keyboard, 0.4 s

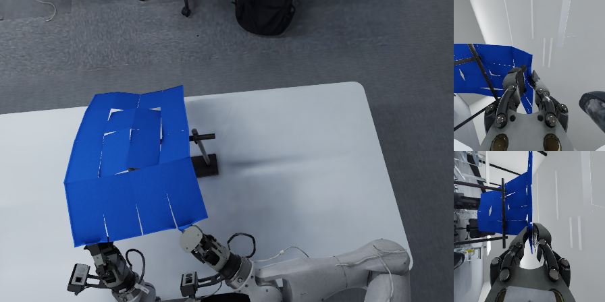R -96 747 58, -77 -33 55, 7 -89 -44, 8. L -306 751 30, -31 -73 61, 13 -67 -74, 8. Camera 1147, 0 94 33, 100 0 0

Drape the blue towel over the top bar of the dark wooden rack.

R> a5 f87 w21 k10 l1 x8 L> a5 f90 w22 k10 l2 x8
